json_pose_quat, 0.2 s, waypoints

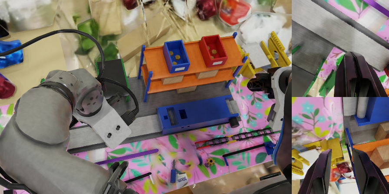R 272 -200 92, 45 8 -89, 15 98 16, 26. L 280 156 62, -1 -11 -99, -45 89 -9, 0. Camera 20 194 715, 40 -21 -89, -28 -95 10
{"right": {"position": [0.272, -0.200, 0.092], "rotation": [0.226, 0.093, 0.968, 0.062], "gripper": 0.026}, "left": {"position": [0.280, 0.156, 0.062], "rotation": [0.016, 0.232, -0.971, 0.052], "gripper": 0.000}}

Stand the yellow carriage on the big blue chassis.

{"right": {"position": [0.280, -0.216, 0.092], "rotation": [0.237, 0.060, 0.969, 0.040], "gripper": 0.027}}
